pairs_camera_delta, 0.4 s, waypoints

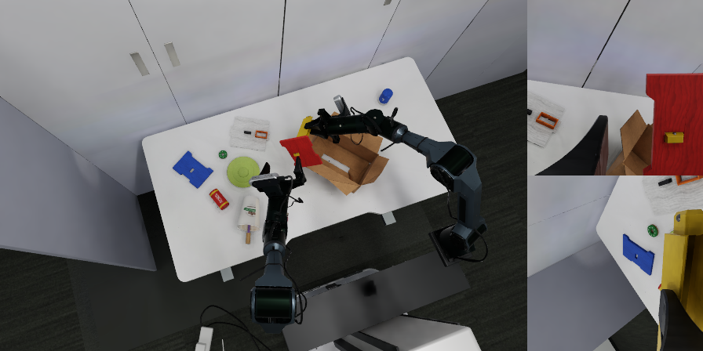R 153 -157 1278, -82 1 58, 47 59 65, 17. L 56 -33 1164, 12 -84 53, 88 -16 -45, 96. Camera 1455, 0 -28 -96

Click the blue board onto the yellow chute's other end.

R: position x=+49 y=+2 z=-71 rotation rx=+25.7 ry=+1.5 rz=-17.1 grip=-17 | L: position x=-135 y=+23 z=+80 rotation rx=-19.3 ry=-2.0 rz=-5.8 grip=+1
